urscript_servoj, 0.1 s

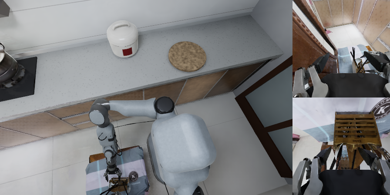R joints -154 -77 61 88 -93 -16 -1, 419 111 144, 13 74 -66, -98 18 1, 86. L joints 87 -44 -22 -136 -52 35 -32, 424 220 323, 81 -10 -58, -15 -99 -3, 100. Camera 147 25 1382, -9 -40 -91, -98 21 0
servoj([-2.6888, -1.3419, 1.0675, 1.5425, -1.6185, -0.2860, -0.0111]) # right
rq_move(38) # right
servoj([1.5179, -0.7633, -0.3811, -2.3775, -0.9071, 0.6077, -0.5665]) # left
rq_move(0) # left

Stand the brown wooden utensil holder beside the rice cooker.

servoj([-2.7318, -1.3610, 1.0973, 1.4954, -1.6256, -0.2647, -0.0112]) # right
rq_move(39) # right
